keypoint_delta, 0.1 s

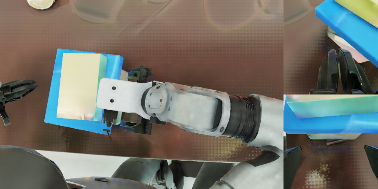R -214 593 57, -69 71 11, 18 2 98, 82. L -432 589 92, 65 66 38, 53 -5 -84, 4. Camera 721, -30 95 11, 95 30 0

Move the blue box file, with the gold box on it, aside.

R500497501498499502498497502 L500500500498500504502500496
